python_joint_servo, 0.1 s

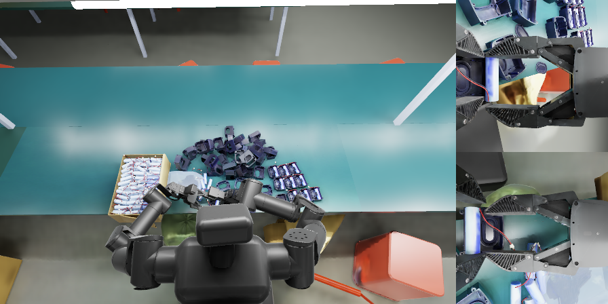R joints -38 -30 65 -119 -30 71 17, 337 51 54, 10 49 -87, 98 -20 0, 68. L joints -17 39 -37 -86 4 -5 -70, 343 73 44, -16 -81 -57, -98 21 -1, 55. Camera -93 -23 1317, 52 0 -86, -1 -100 -1
right.servo_j([-0.668, -0.530, 1.133, -2.081, -0.528, 1.248, 0.290])
right.gripper.move(0.068)
left.servo_j([-0.294, 0.675, -0.654, -1.494, 0.074, -0.086, -1.221])
left.gripper.move(0.055)

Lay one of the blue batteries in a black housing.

right.servo_j([-0.668, -0.529, 1.139, -2.070, -0.525, 1.239, 0.290])
right.gripper.move(0.056)
left.servo_j([-0.294, 0.677, -0.655, -1.493, 0.070, -0.080, -1.218])
left.gripper.move(0.054)
